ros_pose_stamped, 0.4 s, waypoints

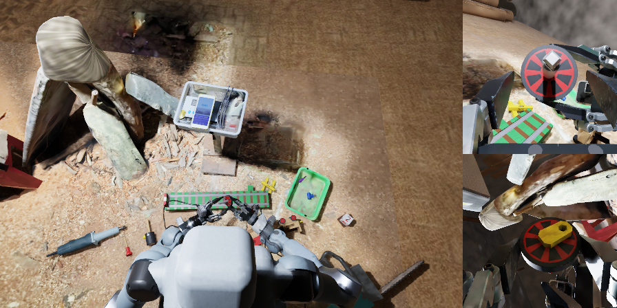R 328 -12 283, 58 80 13, -32 37 -87, 56. L 320 8 288, 59 -81 0, -76 -55 33, 68. Camera 25 -30 1568, 40 1 -92, 3 -100 0
right_pose: {position: {x: 0.3283, y: -0.0118, z: 0.2834}, orientation: {x: -0.559, y: 0.353, z: -0.048, w: 0.749}}
right_gripper: {position: 0.0557}
left_pose: {position: {x: 0.3199, y: 0.0075, z: 0.2880}, orientation: {x: 0.674, y: -0.210, z: 0.566, w: 0.425}}
left_gripper: {position: 0.0679}

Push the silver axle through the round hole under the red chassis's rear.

right_pose: {position: {x: 0.3283, y: -0.0119, z: 0.2832}, orientation: {x: -0.559, y: 0.354, z: -0.049, w: 0.748}}
right_gripper: {position: 0.0144}
left_pose: {position: {x: 0.3078, y: 0.0245, z: 0.2876}, orientation: {x: 0.675, y: -0.211, z: 0.565, w: 0.424}}
left_gripper: {position: 0.0689}
